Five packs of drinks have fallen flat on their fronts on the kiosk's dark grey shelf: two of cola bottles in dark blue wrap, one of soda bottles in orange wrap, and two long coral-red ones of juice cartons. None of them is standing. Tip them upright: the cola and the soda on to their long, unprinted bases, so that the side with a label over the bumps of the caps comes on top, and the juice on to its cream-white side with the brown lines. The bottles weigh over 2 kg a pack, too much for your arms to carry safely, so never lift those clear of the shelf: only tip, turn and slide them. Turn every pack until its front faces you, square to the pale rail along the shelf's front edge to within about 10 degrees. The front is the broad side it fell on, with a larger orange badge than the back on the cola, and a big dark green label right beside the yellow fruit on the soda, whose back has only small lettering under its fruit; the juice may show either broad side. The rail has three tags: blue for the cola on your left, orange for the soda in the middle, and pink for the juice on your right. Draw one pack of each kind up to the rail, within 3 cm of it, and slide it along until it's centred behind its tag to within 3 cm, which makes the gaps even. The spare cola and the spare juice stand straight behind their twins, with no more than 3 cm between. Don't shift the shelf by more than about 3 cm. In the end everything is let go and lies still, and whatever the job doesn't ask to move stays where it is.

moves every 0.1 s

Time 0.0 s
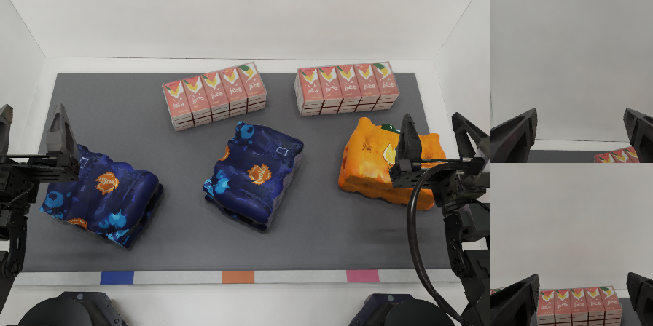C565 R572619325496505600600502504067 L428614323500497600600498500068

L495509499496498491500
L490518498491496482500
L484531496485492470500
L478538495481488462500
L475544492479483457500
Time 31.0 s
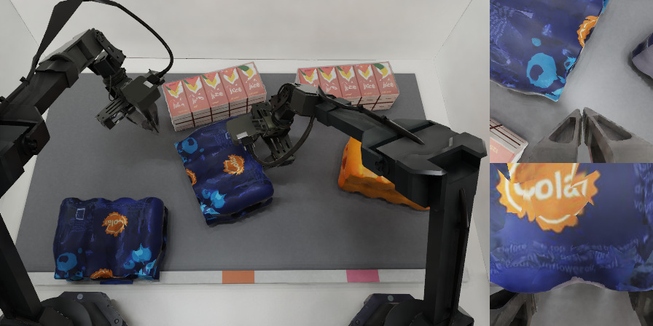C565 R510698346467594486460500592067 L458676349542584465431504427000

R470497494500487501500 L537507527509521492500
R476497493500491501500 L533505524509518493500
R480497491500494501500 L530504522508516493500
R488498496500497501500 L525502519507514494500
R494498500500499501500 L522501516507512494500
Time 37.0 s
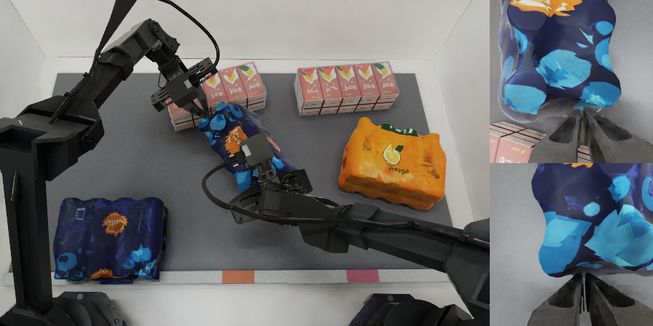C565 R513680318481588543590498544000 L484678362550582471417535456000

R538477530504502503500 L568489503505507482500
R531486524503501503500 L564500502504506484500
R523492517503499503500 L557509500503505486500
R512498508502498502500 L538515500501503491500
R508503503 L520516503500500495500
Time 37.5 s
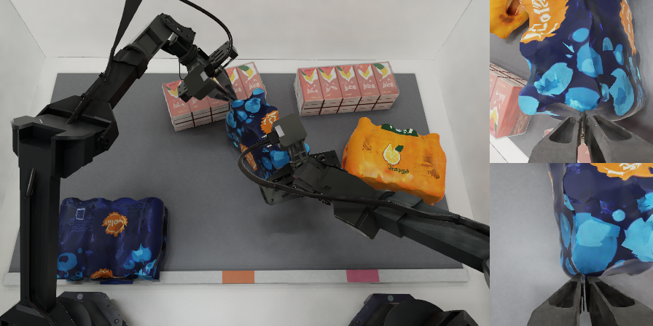C565 R524677325479587545590498544000 L498674369565573478425554461000

R516504506499501500500 L517515508501499495500
R526505511 L517514514502498494500
R521504509499503500500 L513512511501499495500
R510502505500503501500 L508510505
R502501501 L505509501
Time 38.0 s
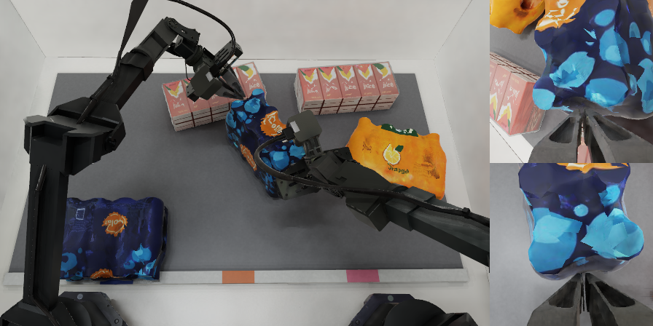C565 R531678328481587545590498543000 L502676373570569482430560462000

L503509500
L503509500
L503509500
L503506500
L503504499
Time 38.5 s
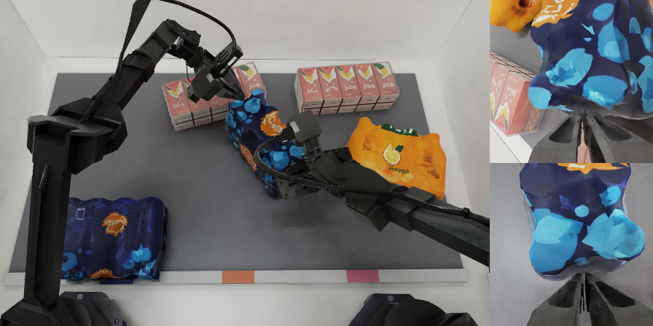C565 R531678328480587545590498543000 L503678373570569481430560462000

L502502499
L502501499
L501501499
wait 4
R496494493500498500500
R492487486500496500500
R499480481499494500500
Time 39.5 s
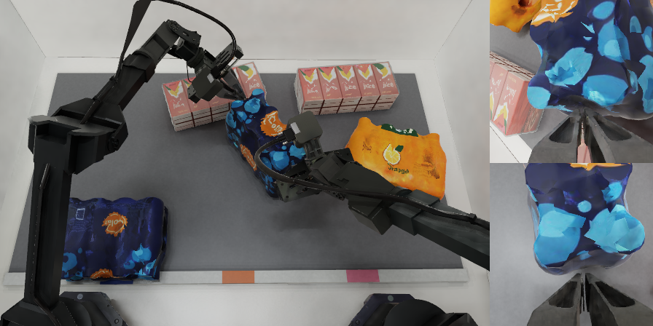C565 R531676325479587544589498545000 L503678373570569481430560461000

R506477479498492500500
R512477489498493502500
R515478501498494504500
R513481507499496505500
R508482509500497505500
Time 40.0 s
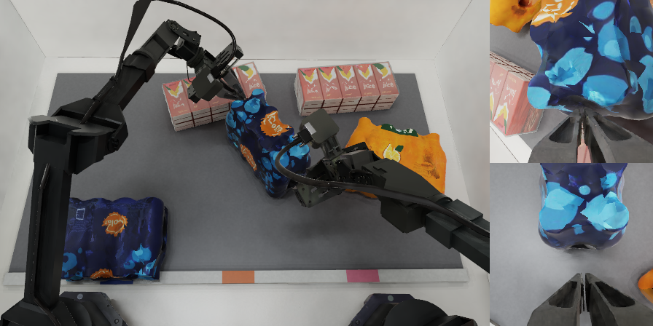C565 R536669322473588539582500557000 L503678373570569481430560461000

R501486507501498504500
R498489506501500503500
R497492505
R497493505
R497492505
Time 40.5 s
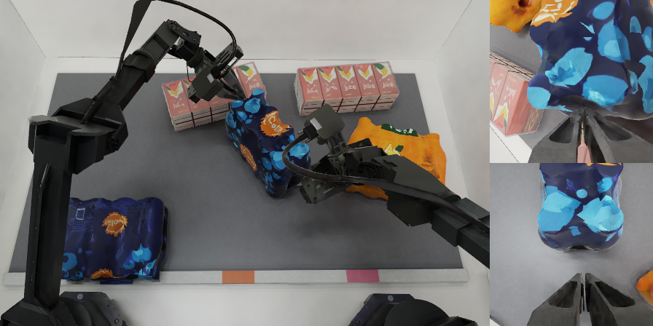C565 R537667323471588538581502558000 L503678373570569481430560461000

R497492505
R498494504
R499497502
hold
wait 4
R499515500
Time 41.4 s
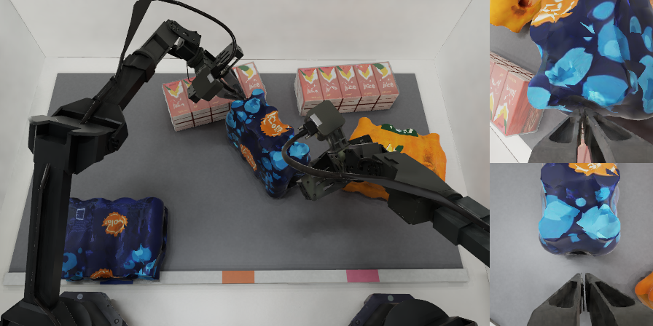C565 R536665324470587539581502558000 L503678373570569481430560461000

R498530500
R496539502 L496501499499495503500
R495540503 L492502499497490505500
R494530503 L491501500497489505500
R494520502 L491496503498492504500
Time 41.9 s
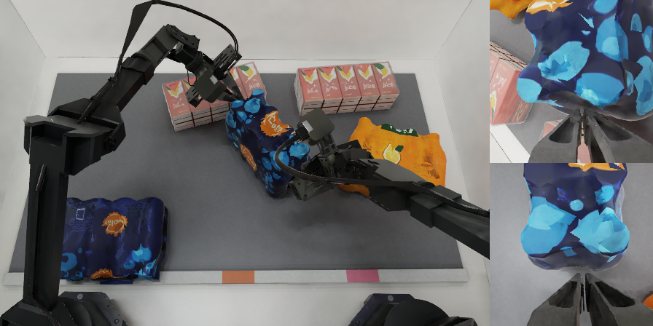C565 R534677328470586541582502557000 L502681373568571485432555452000

R490510506500499500500 L510494483498500502500
R487503512502499500500 L528493464499507501500
R487499511503498501500 L538492454498511500500
R487497508504498501500 L548492446497515499500
R479496502503495501500 L529492450495511501500
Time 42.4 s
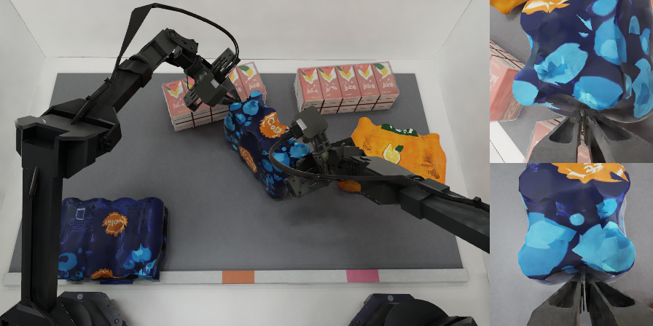C565 R532678330470586541582501557000 L500681371567573487432553450000

R470493497503492500500 L510493455494507504500
R464494496503490500500 L503493456491504507500
R460494496504487500500 L501494460489501509500
R456494496504485501500 L495493462488499510500
R454495496503484501500 L489493463486497511500
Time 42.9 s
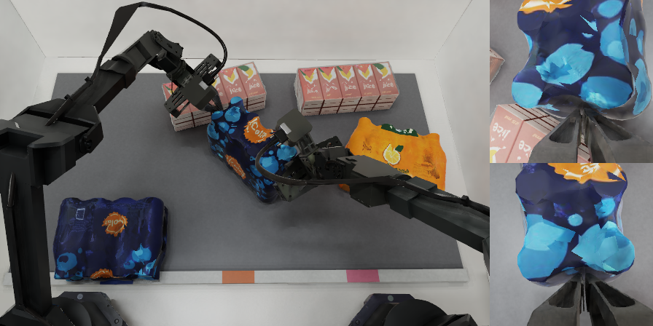C565 R525678329467586539575499566000 L488681365557581485431537438000

R451495496502483502500 L483493464485496512500
R449494496502483502500 L481494465485495512500
R449495495502483502500 L479494466484494511500
R448495494502483502500 L477494468484494510500
R448495493501483502500 L474494469484493509500
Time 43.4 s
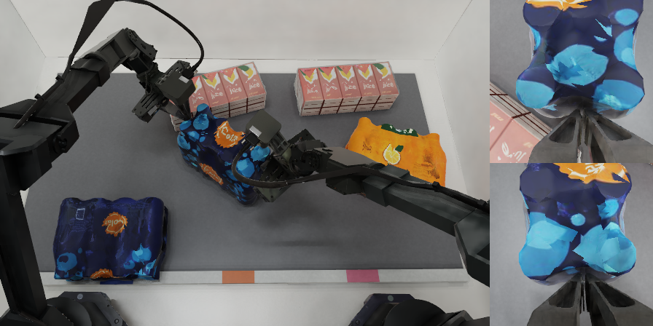C565 R514678329461586533562498578000 L472680359546586479439513422000

R447495493501483502500 L471495470484492508500
R446495493501483502500 L470496471489491504500
R445495492501483502500 L469496472494491500500
R445496490501482502500 L469496472496490499500
R444495489501482502500 L469497474497489498500
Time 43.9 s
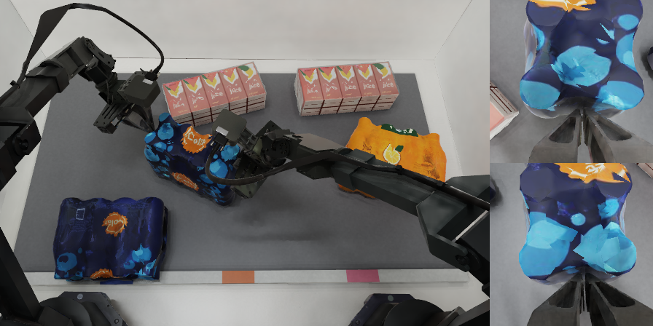C565 R499678330456586523544498590000 L451679351544587477457498410000

R443495487501482503500 L469497474498490498500
R442496485501482502500 L469498474499489497500
R440496483500482502500 L467498474499489497500
R438496481500481502500 L467498473499489498500
R437496478500481502500 L467500472498489498500
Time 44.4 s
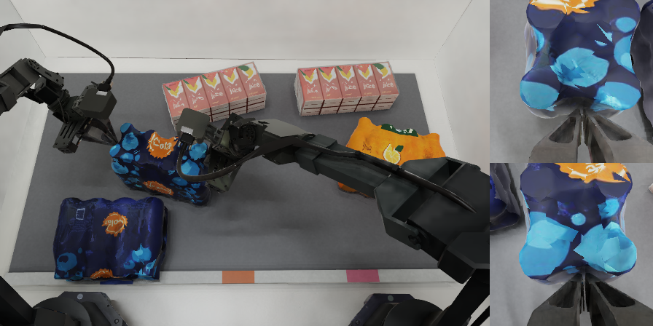C565 R483678332452586514526499597000 L432679342547587486476498403000

R436496475500480502500 L468500471499489497500
R436495470500480502500 L469500470499489497500
R435496466500480502500 L469501468498489498500
R437496461500481503500 L474501467498491498500
R440496457500482503500 L479502467498493497500
